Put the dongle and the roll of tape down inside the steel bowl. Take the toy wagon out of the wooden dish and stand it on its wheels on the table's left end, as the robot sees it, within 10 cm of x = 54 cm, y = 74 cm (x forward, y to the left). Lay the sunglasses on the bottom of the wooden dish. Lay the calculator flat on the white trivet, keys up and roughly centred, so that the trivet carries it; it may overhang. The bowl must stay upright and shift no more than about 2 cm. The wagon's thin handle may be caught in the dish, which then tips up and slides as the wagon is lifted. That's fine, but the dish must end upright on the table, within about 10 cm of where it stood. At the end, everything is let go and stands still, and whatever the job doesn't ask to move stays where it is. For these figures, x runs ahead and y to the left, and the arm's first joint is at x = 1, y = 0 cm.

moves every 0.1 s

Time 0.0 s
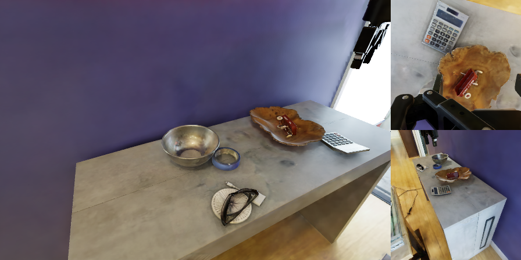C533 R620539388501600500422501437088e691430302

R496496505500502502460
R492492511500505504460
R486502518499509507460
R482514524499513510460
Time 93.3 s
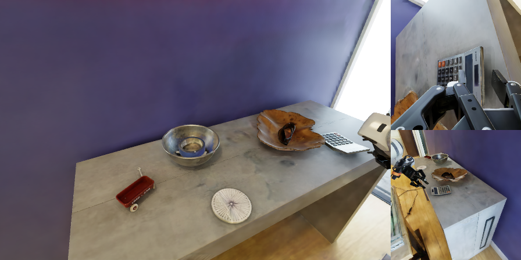C533 R639594370539559571517571432038e643441317

R508496502505502501500
R506494502505502502500
R504494502504501502500
R504493502504501502500
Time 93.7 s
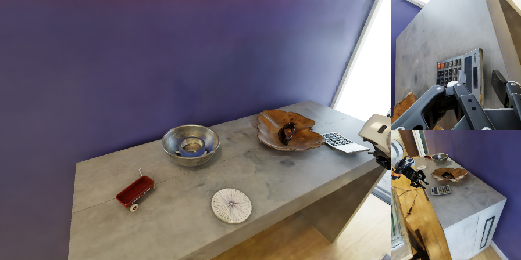C533 R640595370539558571517572433038e642441316

R504493502504502502500
R505494501504502501500
R504495500
R504496499
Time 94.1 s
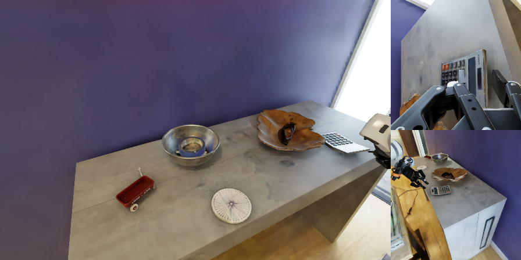C533 R640594371539556573515574435038e642441316

R503498499
R502498499
R501499499
R501499499
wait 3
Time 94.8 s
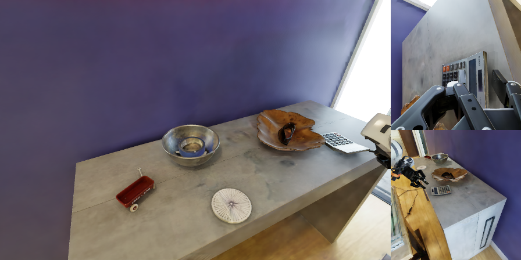C533 R641593371539556573515575435038e643441316

hold
hold
hold
hold
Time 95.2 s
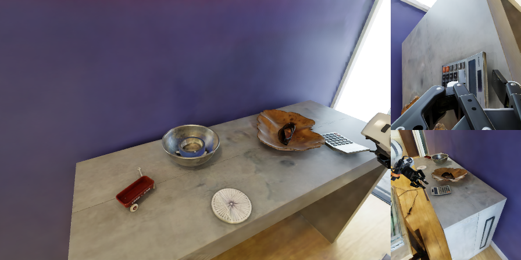C533 R641593370539556573514575435038e643441316

hold
R499506502
R498512504
R497520506
R496527508
R494533510
R493536513
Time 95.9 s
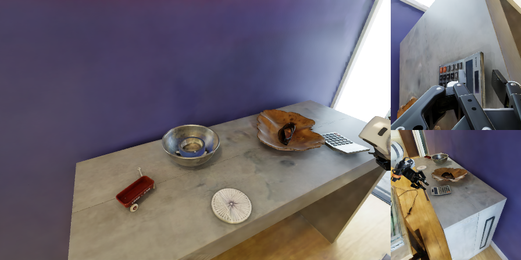C533 R641596371540555573515574435038e639443315

R492532516
R492528519
R492524520499500502494
R492520519499500502494
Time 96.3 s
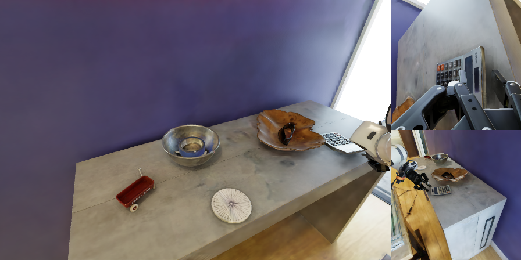C533 R640600375541555573516575435034e633448316

R494518514499500502495
R494517513499499502495
R494517512498499502495
R495516512
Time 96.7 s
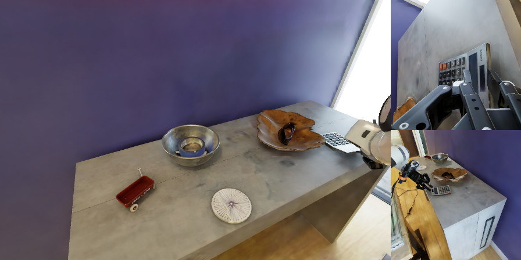C533 R639601377541554573515575436027e632449317

R495517512
R495518511
R495519510
R495519510
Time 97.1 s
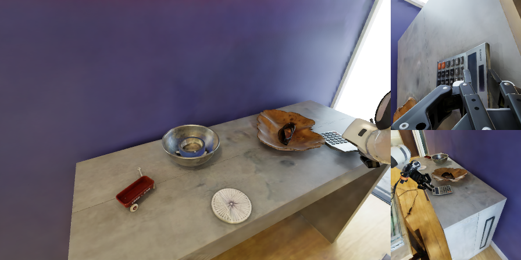C533 R639601379541555573514575435027e632449318

R496518508
R496517507
R497516506
R497516506
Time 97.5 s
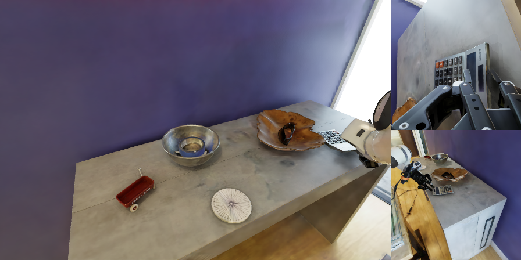C533 R639602380541555573515575435027e631450318

R497515505
R498514505
R499510503
R499506501
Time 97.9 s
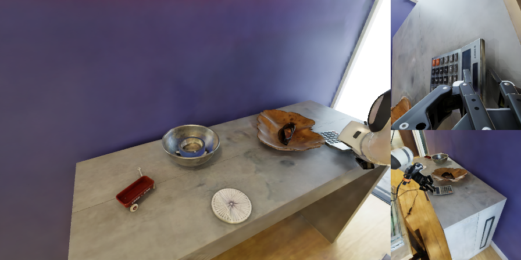C533 R638606381540556572514574434027e628453319

R499502499
R498499498
R499498498
R499497498
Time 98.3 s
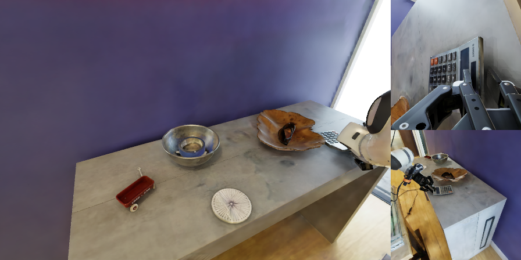C533 R638606381540556572514574434027e627454319

R500497498
R500497499
R500497499
R500497499
R500497499
R501497499
R501497500
R502497500
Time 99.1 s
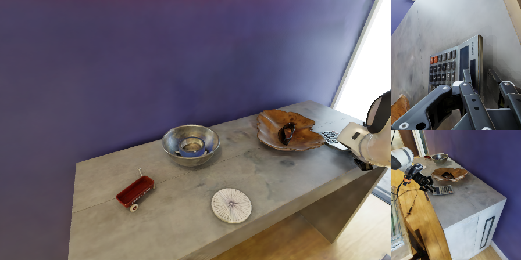C533 R637606381540557572514574434027e628453319

R502497500
R503498500
R503498500
R502498500
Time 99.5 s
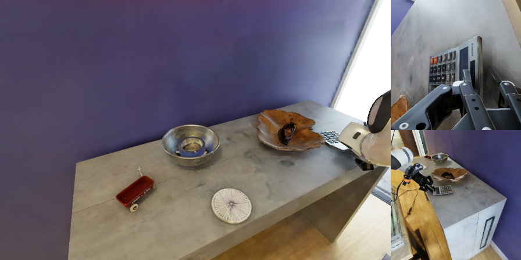C533 R638606381540557572514574434027e628453319

R501498501
hold
hold
hold
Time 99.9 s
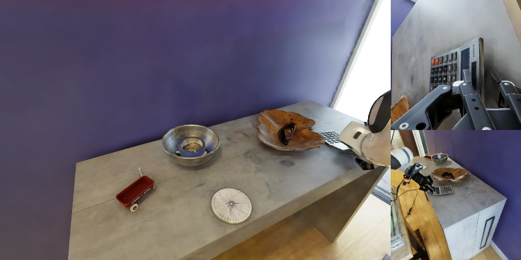C533 R638606381540556572514574434027e628453319

hold
hold
R500500500500500500474
R500500500500500500474
R500500500500500500476
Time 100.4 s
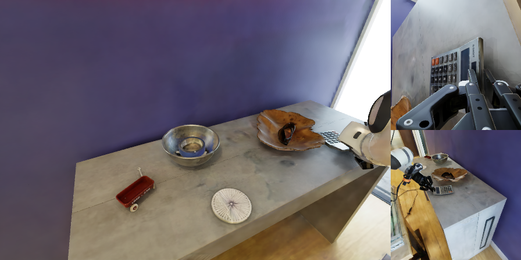C533 R638605381540556572514574434015e628453319

R500501500500500500486
R500501500500500500486
R500501500500500500486
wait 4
R501494500
R502487500
R503477500
R505468500
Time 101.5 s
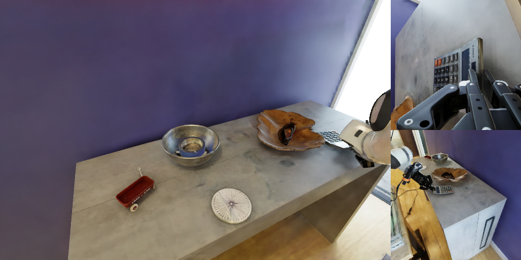C533 R638603381540556573514575435013e631450319

R506461500
R506458500499499499488
R506455499498499499489
R507454498498500499490
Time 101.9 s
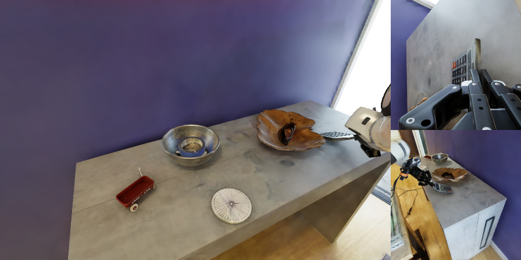C533 R639593382539555574514576436009e641442320

R506457498498500500491
R507459497498501500491
R506467497498501500491
R506474496
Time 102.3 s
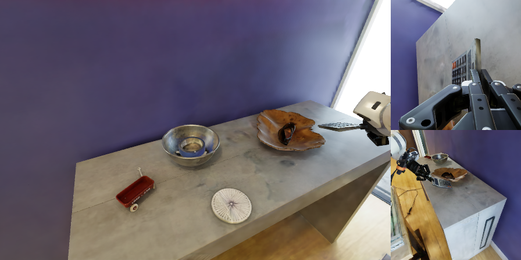C533 R640583382538555574514576436009e655435322

R505483497498501499491
R504489497498502499491
R504494498498502498491
R503496499498502498491
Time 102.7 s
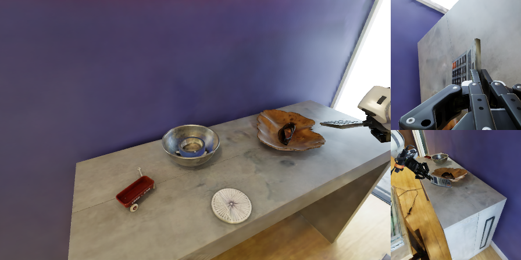C533 R640580382538556574514575436009e660433322

R503496500498502498491
R503496500
R501496500
R500497500
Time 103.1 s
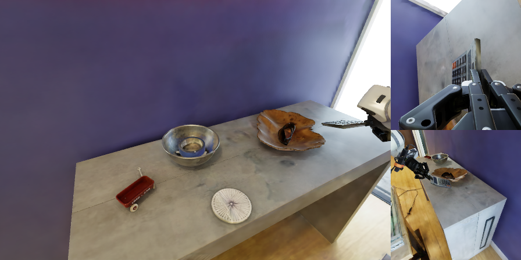C533 R641580382540556572514574435009e661433322

R499498500
hold
hold
hold
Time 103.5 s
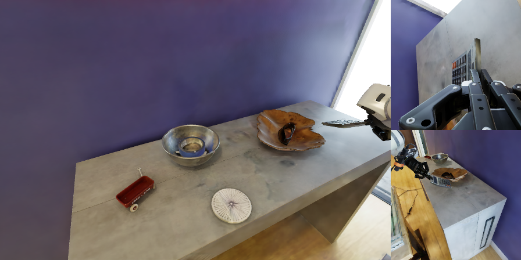C533 R641579382540557572514574434009e662433322

hold
R492497497501497500491
R485494493501495500491
R474490487502492501491
R465487482502489502491
R458486479502488502491
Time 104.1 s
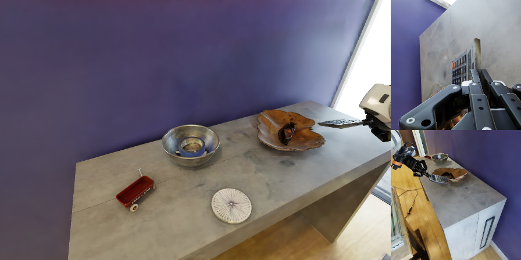C533 R635577378534556576519575436009e663432320

R455487478502487502491
R454489478503487502491
R454491478503487501491
R454493477503487501491
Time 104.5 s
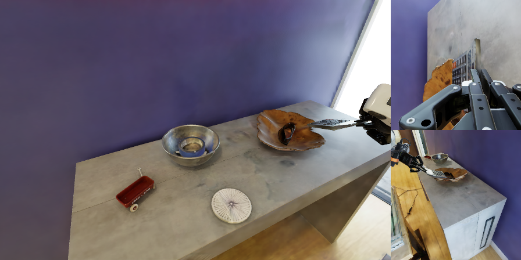C533 R622573371522555580525577441009e664432318

R453495477503487501491
R453498477503487501491
R453500478503487501491
R452503478503487500491
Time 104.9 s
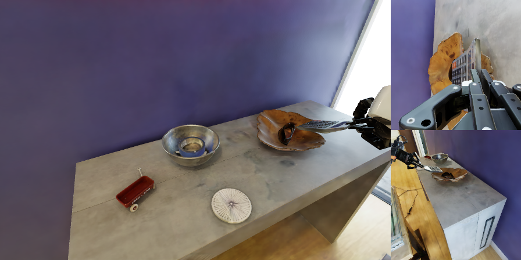C533 R610571364511554583530578445009e663432315

R451505478503487500491
R449507478503486500491
R448508478504486500491
R448509478504485500491
